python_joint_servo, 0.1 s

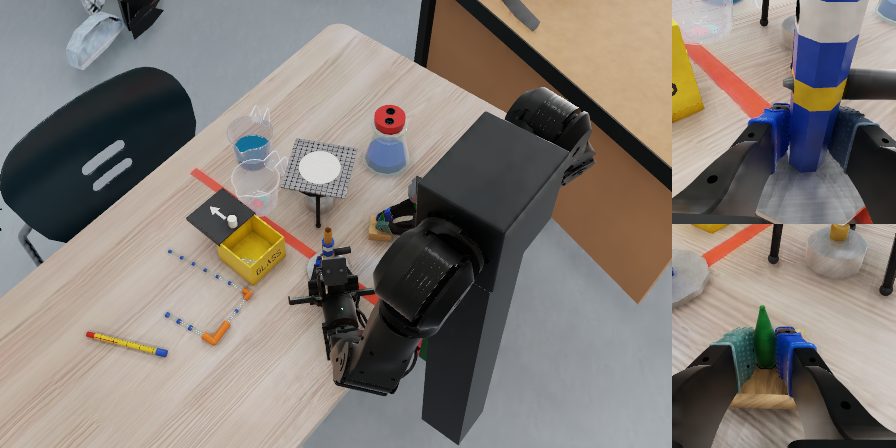R joints 6 37 -66 57 38 1 46, 239 -140 33, 78 52 -33, 56 -83 0, 12. L joints -12 -15 59 38 -22 -4 -47, 265 -6 33, 72 -67 -20, -68 -73 0, 22. Camera -186 544 1206, 35 -44 -83, -78 -63 1
right.servo_j([0.099, 0.654, -1.151, 0.997, 0.658, 0.014, 0.810])
right.gripper.move(0.012)
left.servo_j([-0.208, -0.257, 1.026, 0.664, -0.383, -0.064, -0.828])
left.gripper.move(0.022)

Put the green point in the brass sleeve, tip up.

right.servo_j([0.097, 0.663, -1.150, 1.002, 0.661, 0.019, 0.808])
right.gripper.move(0.000)
left.servo_j([-0.199, -0.268, 1.030, 0.668, -0.384, -0.061, -0.790])
left.gripper.move(0.000)
